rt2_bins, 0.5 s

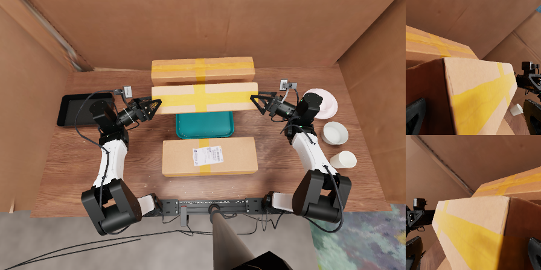R 404 -175 285, 56 83 -7, 59 -45 -68, 94. L 393 218 284, 61 -79 -7, -55 -49 68, 94. Camera 30 35 900, 33 0 -94, -2 -100 -1

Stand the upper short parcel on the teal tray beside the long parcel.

0 154 121 104 126 101 122 1 153 134 103 134 103 132 0
